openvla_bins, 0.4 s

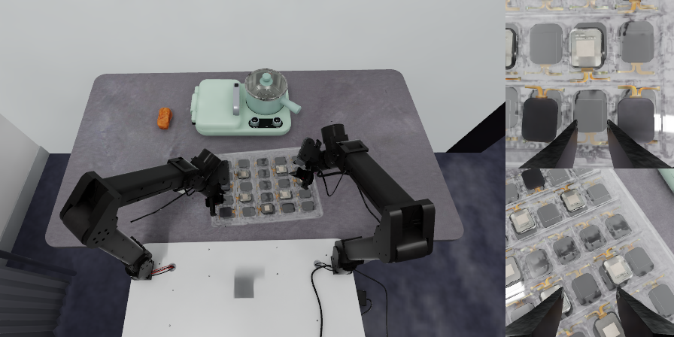R 136 0 903, -58 18 79, 37 -81 45, 43. L -101 94 933, 38 37 85, 11 89 -44, 24. Camera 916, 2 -48 -88

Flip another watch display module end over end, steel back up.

128 128 128 128 128 128 125 119 143 120 125 129 126 70
